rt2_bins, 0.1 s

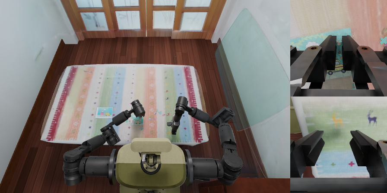R 330 -182 88, 0 0 -100, 100 -6 0, 41. L 474 87 37, 18 -5 -98, -22 -98 1, 8. Camera -114 6 1331, 52 3 -86, 2 -100 -2

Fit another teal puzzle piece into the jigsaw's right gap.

0 128 128 128 128 128 128 116 128 129 126 128 128 139 231
